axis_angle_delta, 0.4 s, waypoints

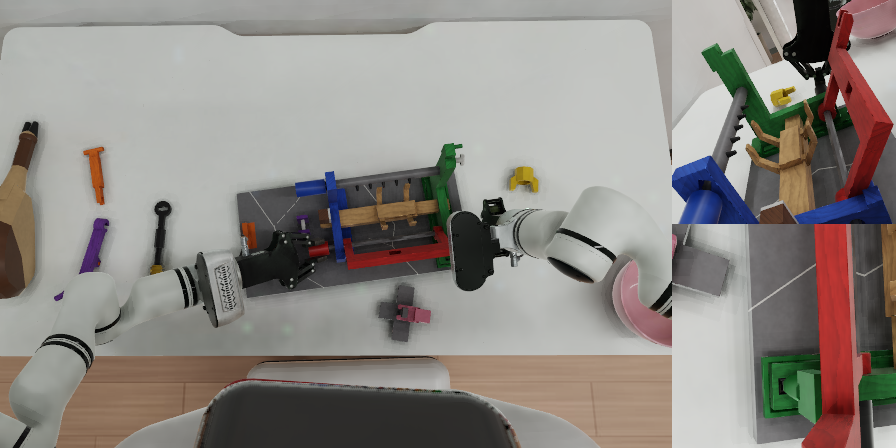R 317 -223 49, 26 3 -97, 96 12 26, 0. L 282 48 51, 31 -84 -44, -90 -11 -42, 21. Camera 145 3 861, 22 1 -98, -2 -100 -2

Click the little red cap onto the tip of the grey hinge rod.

right rotation: -0.93 -0.31 -0.20 0.1
left position: 0.1 -1.0 0.0; rotation: -0.49 -0.48 -0.73 0.2; gripper: 1.5
